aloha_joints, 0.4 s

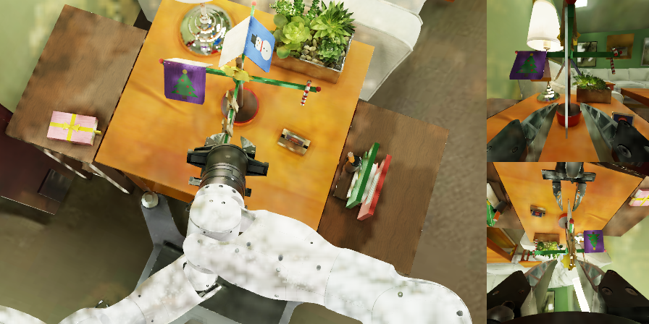R joints 21 -69 -24 -118 -34 8 64, 468 66 358, 67 20 -72, -22 97 6, 40. L joints 94 -95 -62 -55 11 -38 46, 486 92 122, 98 20 7, 20 -98 1, 39. Camera 224 -60 1336, 20 9 -98, 39 -92 0
[1.635, -1.661, -1.077, -0.960, 0.200, -0.671, 0.806, 0.36, 0.362, -1.211, -0.414, -2.058, -0.593, 0.141, 1.121, 0.36]

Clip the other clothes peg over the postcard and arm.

[1.787, -1.526, -1.046, -1.145, 0.133, -0.668, 0.666, 0.37, 0.411, -1.025, -0.493, -2.189, -0.664, 0.098, 1.099, 0.36]
